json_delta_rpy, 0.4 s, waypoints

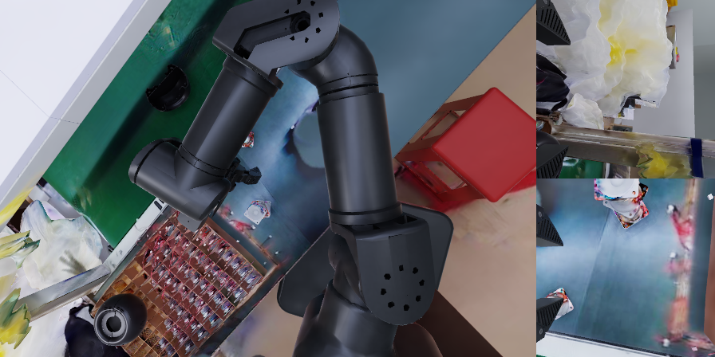R 288 -306 89, -4 -12 -99, 94 -33 0, 61. L 481 349 240, 94 -23 -25, -24 -97 -2, 108. Camera 94 -336 853, 16 6 -99, -96 -24 -17

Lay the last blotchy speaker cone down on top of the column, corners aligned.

{"right": {"position": {"x": 38.1, "y": -69.7, "z": -44.7}, "rotation": {"roll": 6.6, "pitch": -2.3, "yaw": -0.2}, "grip": 0.58}}
